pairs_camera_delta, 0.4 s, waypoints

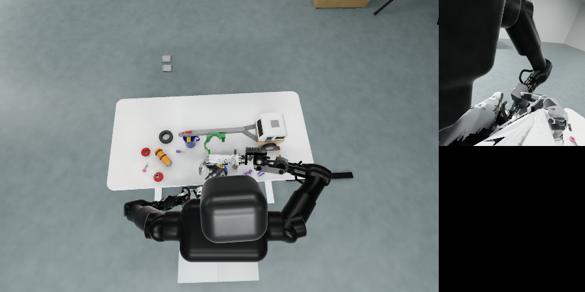R -70 131 910, -66 74 -13, -74 -67 -1, 24, tips -17 120 198, -18 163 214, -29 117 165, -49 121 160, -70 124 156. L 7 122 1160, 24 -80 55, 97 25 -5, 32, tips 19 104 206, 21 166 209, 30 114 158, 51 119 153, 72 125 149. Camera 1207, 1 -35 -94

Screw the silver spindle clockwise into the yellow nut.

R: position x=+7 y=+4 z=+17 rotation rx=+24.0 ry=-0.8 rz=-6.9 grip=+6 thumb thumb_x=+0 thumb_y=+1 thumb_z=+0 index index_x=+0 index_y=+0 index_z=+0 | L: position x=+0 y=+0 z=+0 rotation rx=-0.1 ry=+0.0 rz=+0.1 grip=-32 thumb thumb_x=+0 thumb_y=+0 thumb_z=+0 index index_x=+0 index_y=+0 index_z=+0 middle middle_x=+0 middle_y=+0 middle_z=+0
